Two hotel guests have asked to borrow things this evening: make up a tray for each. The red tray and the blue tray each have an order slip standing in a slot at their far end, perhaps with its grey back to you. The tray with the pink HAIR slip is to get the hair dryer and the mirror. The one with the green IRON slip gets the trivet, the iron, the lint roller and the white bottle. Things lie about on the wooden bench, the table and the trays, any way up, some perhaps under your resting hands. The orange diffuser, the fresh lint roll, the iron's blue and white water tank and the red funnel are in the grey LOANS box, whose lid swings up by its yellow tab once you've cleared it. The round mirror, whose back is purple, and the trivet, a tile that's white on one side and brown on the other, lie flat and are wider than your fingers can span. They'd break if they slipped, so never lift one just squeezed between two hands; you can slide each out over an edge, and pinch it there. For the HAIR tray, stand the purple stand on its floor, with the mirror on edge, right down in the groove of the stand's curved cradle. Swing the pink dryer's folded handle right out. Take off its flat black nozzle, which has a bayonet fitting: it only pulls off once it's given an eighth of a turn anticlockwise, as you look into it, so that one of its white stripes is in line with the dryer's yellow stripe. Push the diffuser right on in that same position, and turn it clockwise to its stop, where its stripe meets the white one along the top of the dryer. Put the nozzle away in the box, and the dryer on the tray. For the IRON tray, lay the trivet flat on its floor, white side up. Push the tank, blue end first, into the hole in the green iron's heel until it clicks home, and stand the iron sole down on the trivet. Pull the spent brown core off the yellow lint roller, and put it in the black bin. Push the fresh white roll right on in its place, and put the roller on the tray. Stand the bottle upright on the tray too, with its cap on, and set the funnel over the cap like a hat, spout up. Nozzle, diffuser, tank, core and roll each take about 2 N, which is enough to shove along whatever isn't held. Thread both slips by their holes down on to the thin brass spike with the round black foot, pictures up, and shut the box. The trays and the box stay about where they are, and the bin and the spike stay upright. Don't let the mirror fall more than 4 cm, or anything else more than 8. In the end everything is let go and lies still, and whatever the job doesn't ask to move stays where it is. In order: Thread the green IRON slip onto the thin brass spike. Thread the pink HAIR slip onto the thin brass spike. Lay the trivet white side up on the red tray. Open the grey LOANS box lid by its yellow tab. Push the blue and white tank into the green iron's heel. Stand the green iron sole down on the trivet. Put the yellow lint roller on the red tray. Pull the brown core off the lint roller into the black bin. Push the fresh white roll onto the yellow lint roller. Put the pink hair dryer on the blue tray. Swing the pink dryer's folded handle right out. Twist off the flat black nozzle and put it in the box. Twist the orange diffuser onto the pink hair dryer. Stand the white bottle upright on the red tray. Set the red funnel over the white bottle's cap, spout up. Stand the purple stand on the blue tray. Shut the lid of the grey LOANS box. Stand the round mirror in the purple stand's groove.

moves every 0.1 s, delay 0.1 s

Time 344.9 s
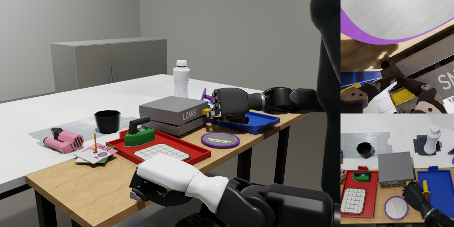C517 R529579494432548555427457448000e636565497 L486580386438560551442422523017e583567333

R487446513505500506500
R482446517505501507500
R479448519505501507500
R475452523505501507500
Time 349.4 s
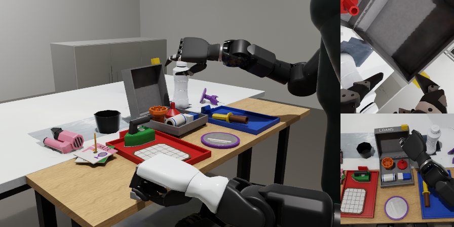C517 R501546518436556552426436479044e606551505 L486580386438560551442422523017e583567333

R508512490482503496500
R508512490481503496500
R508511490481503496500
R508511491482504496500
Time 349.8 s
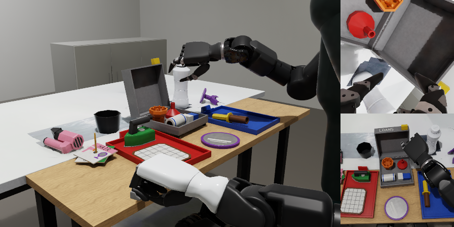C517 R505551515442572537422438500044e605553502 L486580386438560551442422523017e583567333

R508511491482504496500
R507512490481503496500
R508511491481504496500
R508512492481504496500
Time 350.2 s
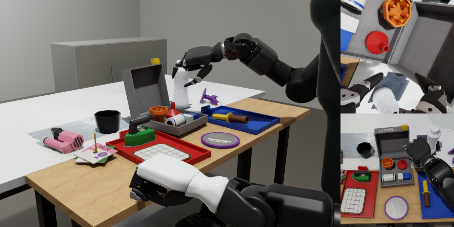C517 R508555512449583520419445520044e604554499 L486580386438560551442422523017e583567333

R508512491481504496500
R508512492481504496500
R508513492481504496500
R508513492481504496500
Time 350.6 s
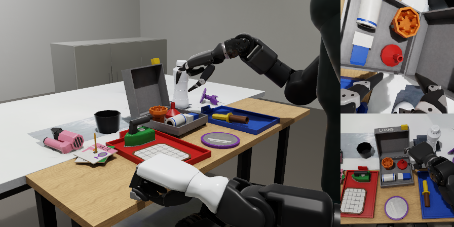C517 R511558509454589500418457538044e602556497 L486580386438560551442422523017e583567333

R508514492481504495500
R509514492481504495500
R509513492481504496500
R509513492481504496500
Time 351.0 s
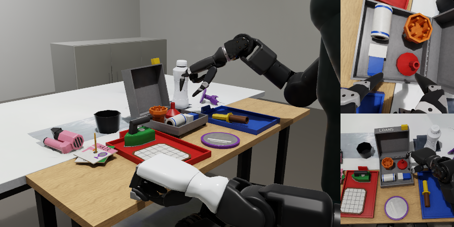C517 R514562506458588479419474552044e602557495 L486580386438560551442422523017e583567333

R509515493481504495500
R508514493483503495500
R505510495489502497500
R502508495494501498500
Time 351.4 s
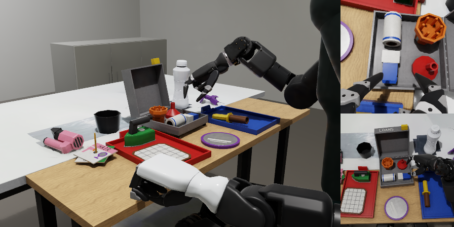C517 R517567504462584461421492560044e602558494 L486580386438560551442422523017e583567333

R501508494495501499500
R500509493495501499500
R500510494496500499500
R501509494496500499500
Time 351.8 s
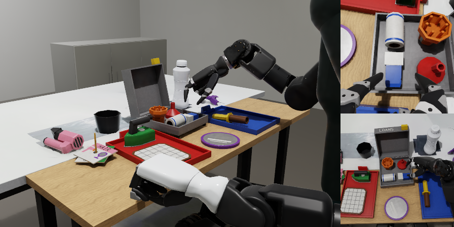C517 R517569502462582456421497562044e602559492 L486580386438560551442422523017e583567333

R501508495496501499500
R500506495
R500504497
R500502498
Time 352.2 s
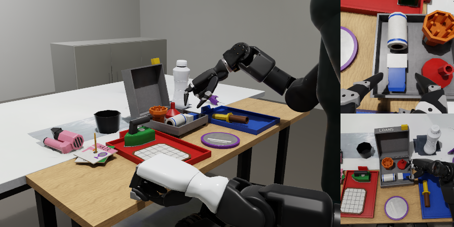C517 R517571501463580454422500562044e602560491 L486580386438560551442422523017e583567333

R501502499
hold
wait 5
R497506496
R494511493
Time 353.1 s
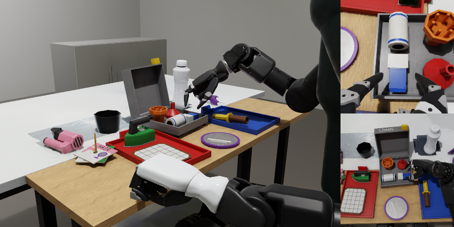C517 R517572501463580453422500563044e602560490 L486580386438560551442422523017e583567333

R495512492
R496511492
R496510494
R497509495
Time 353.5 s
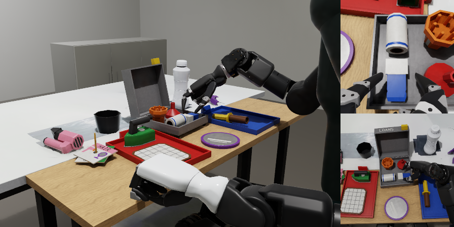C517 R515575498462579452422501563044e602561488 L486580386438560551442422523017e583567333

R498507495
R498507496
R498507496
R498508496
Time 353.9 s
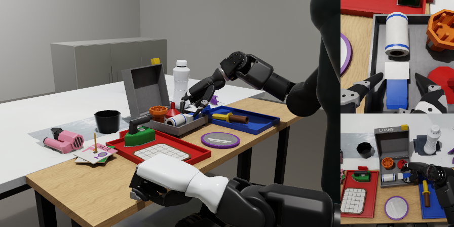C517 R514578497462579452422501563044e601562486 L486580386438560551442422523017e583567333

R498506497e496502491
R500503498e496502492
R499501497
hold
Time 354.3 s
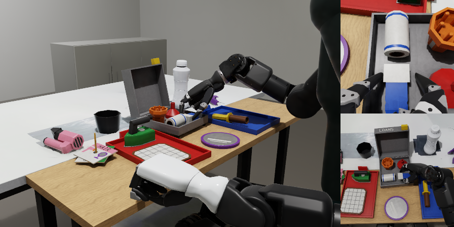C517 R513579496462579453422500563044e600563484 L486580386438560551442422523017e583567333

hold
hold
hold
R501500500500500500460
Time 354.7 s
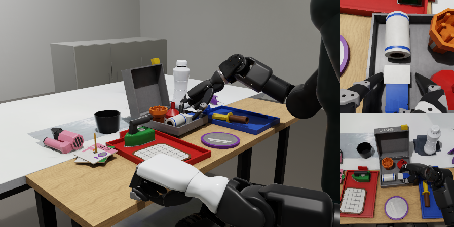C517 R513579496462580453422500563044e600563484 L486580386438560551442422523017e583567333

R500500500500500500460
R500500500500500500472
R500500500500500500472
R500500500500500500472
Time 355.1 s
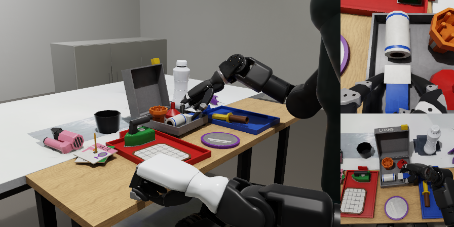C517 R513580496462580453422500563033e600563484 L486580386438560551442422523017e583567333

hold
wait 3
R500487500 L504495514503505496530
R500473500 L508490527506510491530
R499477501 L506490522504508494514
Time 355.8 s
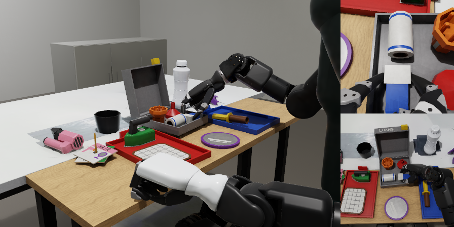C517 R514578495464580452422503562033e600563484 L487579389443562554439424522037e582567333

R499473502499500506490 L506488523504508495500
R504472501495500509490 L509489530506511490500
R504480501496501507490 L506490523504509494500
R505484501494501509490 L505488523504509495500
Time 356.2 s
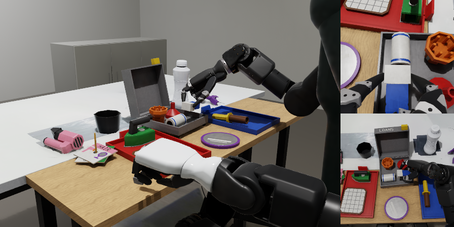C517 R514568495458575449421498562033e599562485 L490576398457563565433430524043e578568333

R506483498490501513490 L508489530506511490500
R505490501494501508490 L506489523504508495500
R507491499494501508490 L505488523505508496500
R507483497491500513490 L508489529507511491500
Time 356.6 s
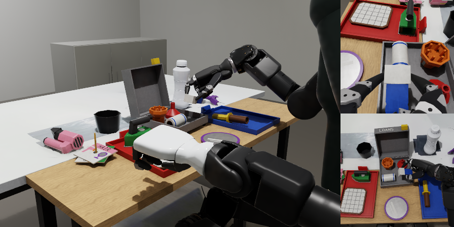C517 R516562495449564443423495563033e602564483 L493572407471562573429435527043e571569333

R505489499493501510490 L505490523504508494500
R506491499493501509490e513507498 L504488523504508495500
R506483496491500513490e515508497 L508488529506511491500
R507492501495501508490 L504490522504508495500
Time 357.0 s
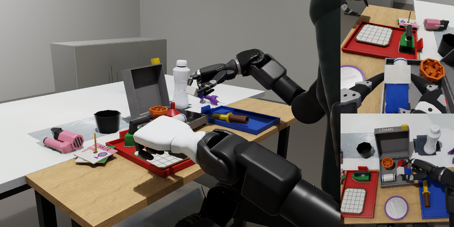C517 R518555493440547436424489564033e605567481 L496569417489558581425442532043e565570335

R508492501494501508490 L504489523505508495500
R508483498491501513490 L508489529506510490500
R505489500494501509490e511505498 L504491522504507494500
R505490496493500509490e511505497 L503489523505508495500
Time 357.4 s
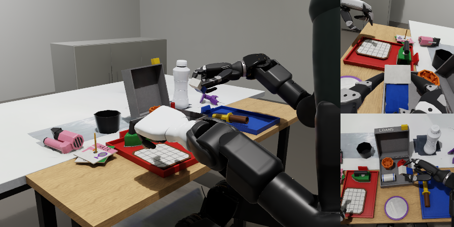C517 R520550493433532433426484566033e608569478 L499565427505552585423448536043e557572340

R508486498491500511490 L507489529506511491500
R506492501494501508490 L504492521504507494500
R505490499493501509490 L504490523505507494500
R506483496490500513490e507505490 L508490529506511490500
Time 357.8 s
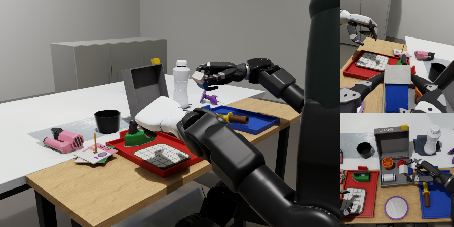C517 R523545492430517431429480567033e611571476 L501562436520544587422453541043e550574345

R504489498492501509490e508504495 L505492522504508494500
R505493499493501508490 L503491523504507494500e487504523
R507485498491500512490 L508490529506510490500e486504528
R505490498493500508490 L504491523505507493500
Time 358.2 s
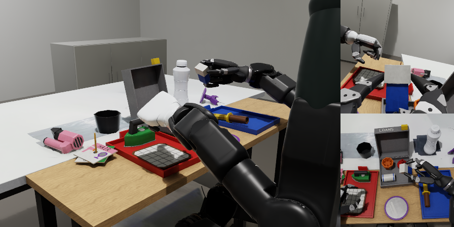C517 R525539491429498430432477570033e612572473 L504559445535536586423459548043e544575352

R504489497492500509490 L505490524505508494500
R506483497490500513490 L509489530507511490500
R504489497493501509490e503503493 L507492523505508493500
R501497498497500503490e507502501 L506490524505508494500
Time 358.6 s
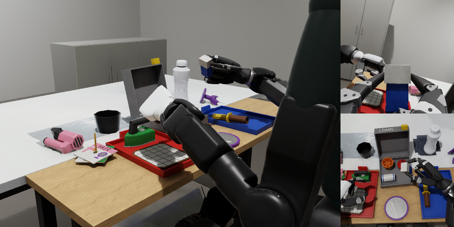C517 R527533491430480431436475573033e611573468 L506555454549524584424465554043e540576361

L509488530507511491500
R501500502 L507491524505508494500
R501499502 L508490525505508493500
R500499501 L510488530506511490500
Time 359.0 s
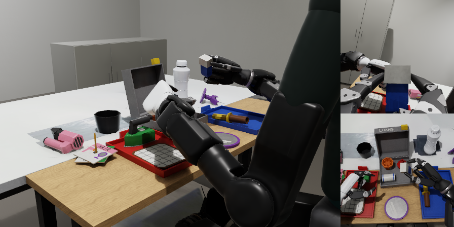C517 R527533490431479431436475572033e612574468 L509552463559512579426468560043e536575370

R500499501 L507492523504508494500
Re507501506 L507490522505507495500
Re508501507 L508490522506508493500
R500502500 L507492523505508493500
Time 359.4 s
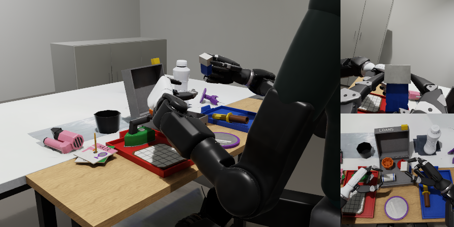C517 R527533490431478432436475573033e613574469 L511549472568500573430472566043e534575378

L505494515503505496500
L505495512502505497500
L505495512503505496500
L505495512503504497500
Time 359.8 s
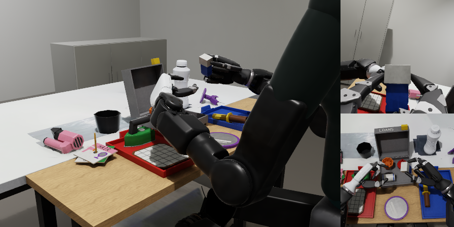C517 R527533490430479431436475573033e614574470 L513547478573492568433474569043e532574385

L505495510502504497500
L504496509502504497500
Re506501504 L504497508502503498500
Re506501504 L504497508501503498500
